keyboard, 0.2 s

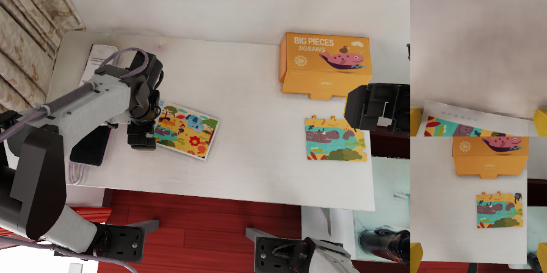R 285 388 152, 2 88 47, 100 1 -6, 94. L -150 686 215, 0 100 -1, 1 1 100, 94. Camera 698, 0 97 26, 100 0 0

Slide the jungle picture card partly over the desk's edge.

L> d6 w7 e3
